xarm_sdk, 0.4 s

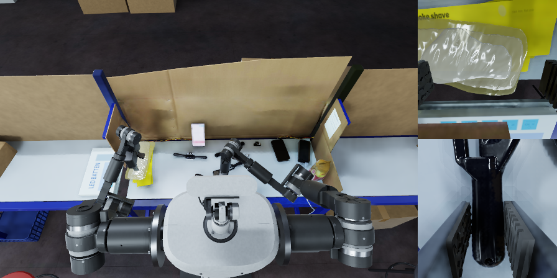R 391 -48 30, 0 0 -100, 96 -27 0, 23. L 474 426 114, -2 1 -100, -100 1 2, 80. Camera -171 21 1281, 56 1 -83, -1 -100 -2
right.set_servo_cartesian([390.6, -47.9, 29.9, -179.7, -0.1, 74.6])
right.set_gripper_position(246)
left.set_servo_cartesian([474.4, 425.8, 114.3, 179.1, 0.5, -90.8])
left.set_gripper_position(850)

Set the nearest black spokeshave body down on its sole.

right.set_servo_cartesian([391.6, -49.3, 17.5, -180.0, 0.0, 74.9])
right.set_gripper_position(0)
left.set_servo_cartesian([474.2, 425.8, 114.1, 179.1, 0.5, -90.8])
